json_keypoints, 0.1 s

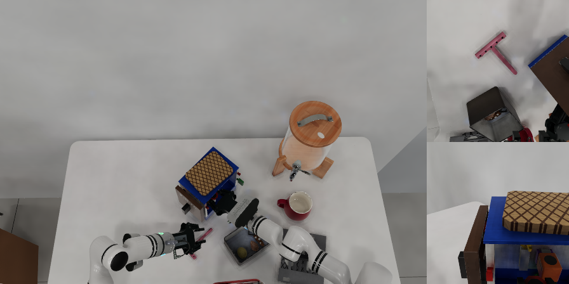R 445 27 114, 63 60 -50, 70 -72 2, 30. L 303 78 181, 25 -62 -74, 96 6 27, 28. Camera 55 46 1328, 44 -2 -90, -7 -100 -1
{"right": {"points": [370.0, -45.3, 174.1, 428.0, 44.4, 114.0, 462.6, 8.9, 114.8]}, "left": {"points": [273.1, 152.4, 270.1, 326.6, 79.1, 188.1, 280.2, 76.0, 174.8]}}

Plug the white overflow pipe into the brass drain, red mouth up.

{"right": {"points": [375.5, -37.4, 168.7, 443.6, 42.0, 109.1, 457.6, 27.6, 109.3]}, "left": {"points": [273.1, 152.5, 270.2, 326.9, 79.2, 188.2, 280.0, 76.0, 174.8]}}
